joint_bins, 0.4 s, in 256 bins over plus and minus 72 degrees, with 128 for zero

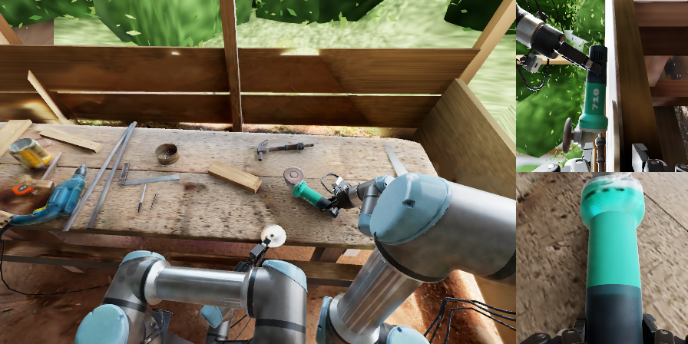R joints 69 -76 134 -155 -61 106, 506 -267 28, 28 41 -87, 82 -57 0, 52. L joints -5 -11 130 -300 -30 -89, 334 -26 6, 83 -56 1, 1 0 -100, 40. Camera -47 -17 890, 64 4 -77, 6 -100 0

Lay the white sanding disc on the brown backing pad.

128 128 128 128 128 128 36 128 128 128 128 128 128 0
